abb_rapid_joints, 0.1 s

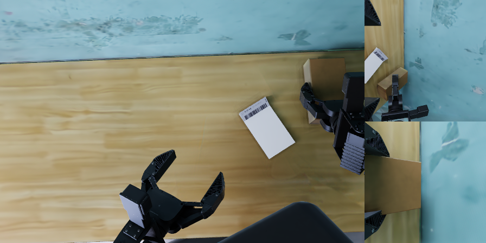R joints 41 -43 -4 -129 -64 20 -46, 336 -382 33, 67 -25 -70, -35 -94 0, 82. L joints 25 47 -26 -145 43 23 1, 270 -27 191, 52 -81 -28, -71 -59 38, 108. Camera 168 57 1073, 20 -8 -98, -37 -93 0
T_ROB_R: MoveAbsJ [41.0,-42.8,-3.9,-128.7,-63.8,19.5,-45.7], vmax, fine, tool0;
T_ROB_R: g_MoveTo 82.2;
T_ROB_L: MoveAbsJ [24.5,47.2,-26.4,-144.9,43.4,22.6,1.4], vmax, fine, tool0;
T_ROB_L: g_MoveTo 108.0;

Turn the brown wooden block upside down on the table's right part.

T_ROB_R: MoveAbsJ [41.0,-42.9,-3.9,-128.7,-63.9,19.5,-45.7], vmax, fine, tool0;
T_ROB_R: g_MoveTo 64.4;
T_ROB_L: g_MoveTo 107.7;
